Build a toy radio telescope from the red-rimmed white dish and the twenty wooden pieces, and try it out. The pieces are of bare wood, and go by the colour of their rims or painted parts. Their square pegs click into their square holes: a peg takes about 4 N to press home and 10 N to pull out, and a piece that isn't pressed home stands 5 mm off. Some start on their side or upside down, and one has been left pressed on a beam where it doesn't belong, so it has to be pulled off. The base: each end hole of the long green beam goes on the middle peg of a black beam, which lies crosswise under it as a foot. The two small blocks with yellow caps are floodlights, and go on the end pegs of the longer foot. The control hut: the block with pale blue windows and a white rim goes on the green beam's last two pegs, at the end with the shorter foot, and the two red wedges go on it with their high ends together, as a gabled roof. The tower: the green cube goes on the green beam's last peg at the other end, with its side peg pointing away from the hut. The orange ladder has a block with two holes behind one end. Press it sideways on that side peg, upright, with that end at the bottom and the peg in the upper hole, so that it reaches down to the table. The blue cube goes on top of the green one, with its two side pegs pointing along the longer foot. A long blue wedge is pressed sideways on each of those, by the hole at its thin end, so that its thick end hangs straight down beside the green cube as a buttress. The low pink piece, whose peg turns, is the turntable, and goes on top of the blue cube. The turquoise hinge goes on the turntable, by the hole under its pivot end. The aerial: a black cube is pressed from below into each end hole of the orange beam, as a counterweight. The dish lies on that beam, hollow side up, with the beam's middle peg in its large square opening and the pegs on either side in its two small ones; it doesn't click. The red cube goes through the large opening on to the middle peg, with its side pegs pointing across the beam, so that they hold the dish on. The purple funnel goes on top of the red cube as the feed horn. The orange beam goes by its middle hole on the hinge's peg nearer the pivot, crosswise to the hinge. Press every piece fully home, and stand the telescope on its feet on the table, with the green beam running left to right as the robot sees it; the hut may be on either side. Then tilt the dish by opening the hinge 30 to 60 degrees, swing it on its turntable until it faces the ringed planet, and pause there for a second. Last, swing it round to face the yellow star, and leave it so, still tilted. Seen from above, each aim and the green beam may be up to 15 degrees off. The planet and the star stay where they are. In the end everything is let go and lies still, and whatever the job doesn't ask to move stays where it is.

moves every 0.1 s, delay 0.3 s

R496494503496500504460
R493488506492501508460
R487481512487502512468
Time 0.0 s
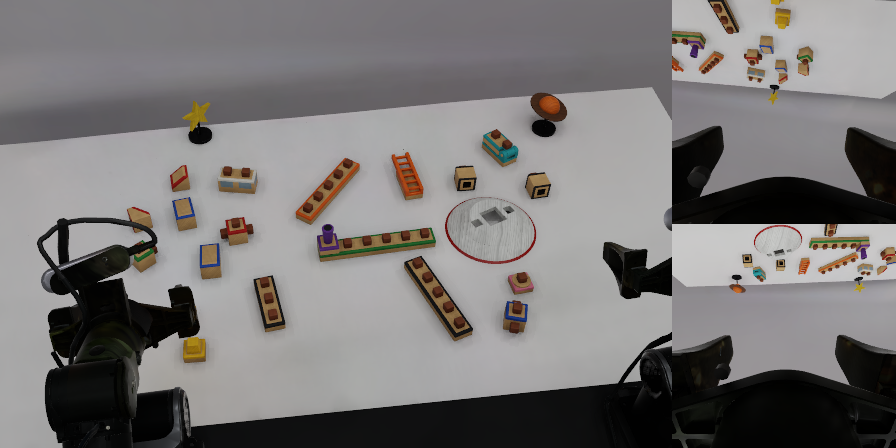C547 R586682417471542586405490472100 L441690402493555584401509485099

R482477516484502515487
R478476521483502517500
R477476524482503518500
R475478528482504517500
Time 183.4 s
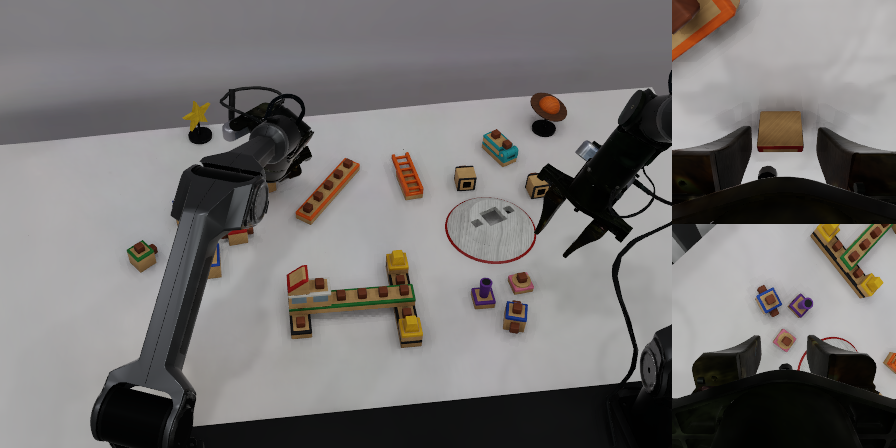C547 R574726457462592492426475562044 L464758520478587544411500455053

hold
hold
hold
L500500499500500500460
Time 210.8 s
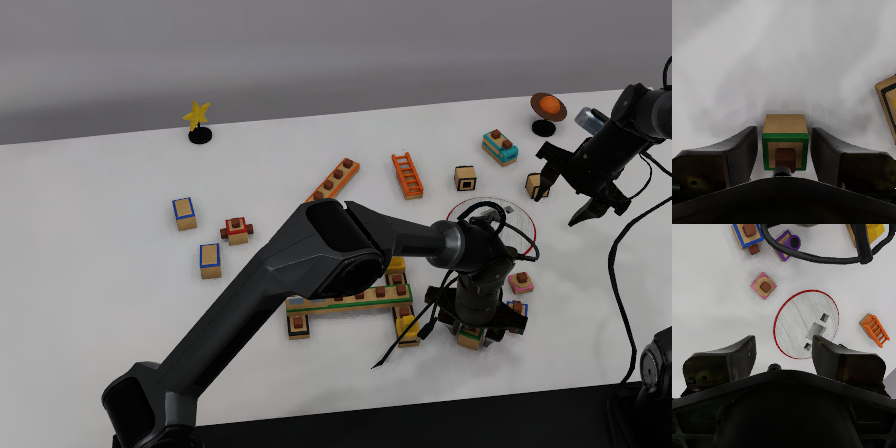C547 R575725473472594518418467547054 L547758439509598516408502540043

R474513534509491493500 L480473497498500503500
R474513534510491493500 L469474497497501504500
R473513535510490493500 L460475499496501504500
R472513534510490493500 L456477501496500504500
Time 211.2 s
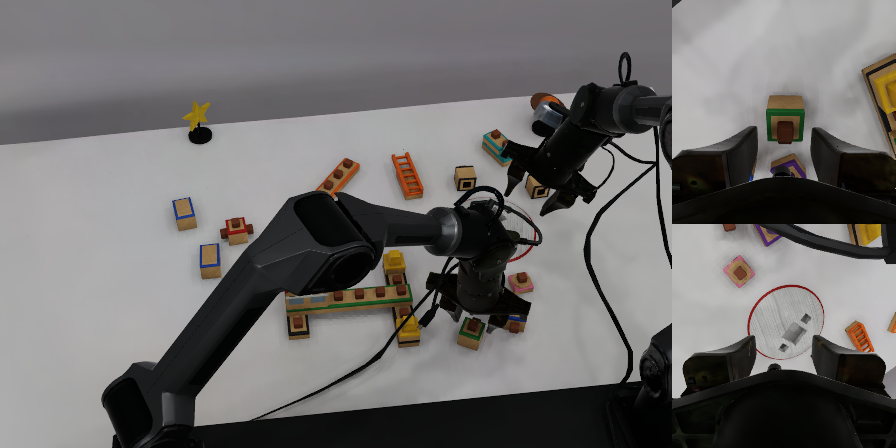C547 R565729482477595523411470534054 L547748439509598517408502540043

R472513534509490493500 L454480502496500504500
R473513533509491493500 L454483501496500505500
R481510525507494495500 L466488499496500504500
R481510525507494496500 L466490499496500503500
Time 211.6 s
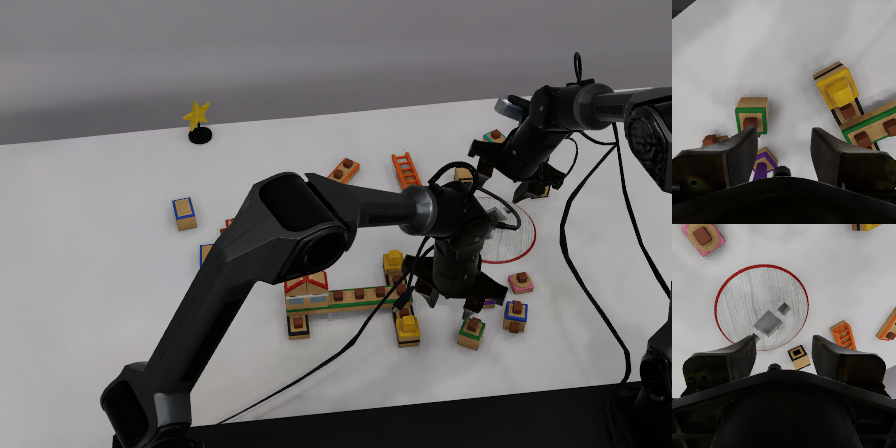C547 R556733492482594529405475520054 L534741439506599514409500540043

R478510527508492495500 L462489499496500503500
R474511532509490494500 L456488499496501504500
R480509524507493496500 L466490500496500503500
R479510524507493496500 L465491500496501503500
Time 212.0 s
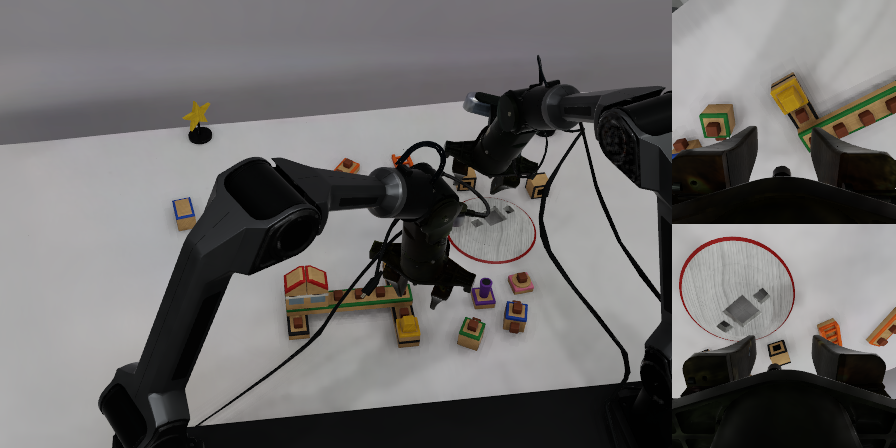C547 R549737499485593533402480510054 L523737440503599511409498540043

R477510526508492496500 L461492499496501504500
R473512531509491495500 L455491498496501504500
R479509524507493496500 L465493498496500503500
R478509523507493496500 L464493499496500503500
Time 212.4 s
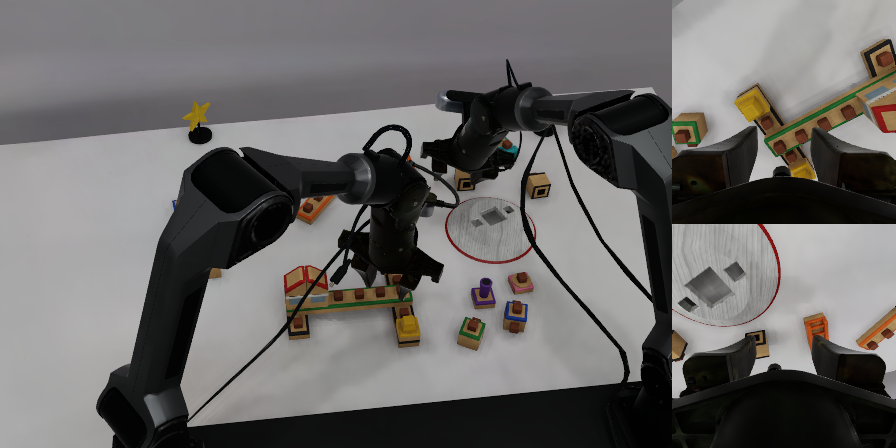C547 R542740506487591538401486499054 L512734441500600509409497541043

R477510525507492495500 L461492499496501504500
R474512529508491494500 L455491498495501504500
R481511520506493495500 L465494497496500503500
R487513515504495496500 L465494497496500503500
